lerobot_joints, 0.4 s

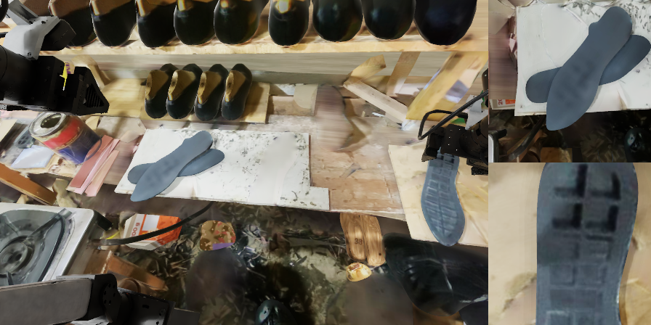R joints -2 115 87 -51 1 10, 423 -328 60, 18 -3 -98, -22 -97 -2, 94. L joints 13 77 98 -84 5 10, 272 357 312, 46 1 -89, 2 -100 0, 94. Camera 42 1 556, 53 21 -82, 21 -97 -11
{"right_j1.pos": -2.0, "right_j2.pos": 115.5, "right_j3.pos": 87.2, "right_j4.pos": -50.6, "right_j5.pos": 1.0, "right_j6.pos": 10.4, "right_grip.pos": 100, "left_j1.pos": 12.7, "left_j2.pos": 76.7, "left_j3.pos": 98.1, "left_j4.pos": -84.3, "left_j5.pos": 5.5, "left_j6.pos": 9.9, "left_grip.pos": 100}

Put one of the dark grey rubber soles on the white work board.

{"right_j1.pos": -2.0, "right_j2.pos": 121.9, "right_j3.pos": 87.4, "right_j4.pos": -51.9, "right_j5.pos": 0.8, "right_j6.pos": 10.5, "right_grip.pos": 100, "left_j1.pos": 12.7, "left_j2.pos": 76.7, "left_j3.pos": 98.1, "left_j4.pos": -84.3, "left_j5.pos": 5.5, "left_j6.pos": 9.9, "left_grip.pos": 100}
